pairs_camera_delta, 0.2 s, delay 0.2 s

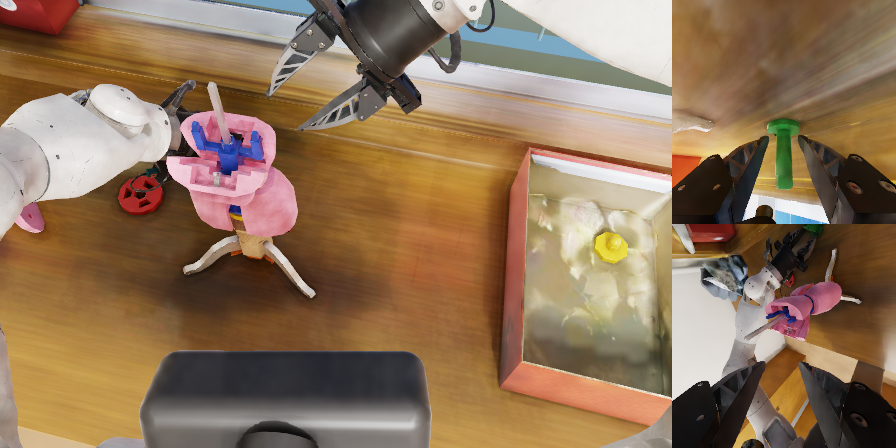R -41 -114 594, -75 48 46, 65 63 41, 45. L -153 -134 1018, 55 -5 83, -62 -68 38, 39. Camera 854, -1 -49 -87

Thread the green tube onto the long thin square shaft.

R: position x=+0 y=+0 z=+0 grip=+1 | L: position x=+7 y=-2 z=+9 rotation rx=+0.2 ry=+0.0 rz=-0.1 grip=-1
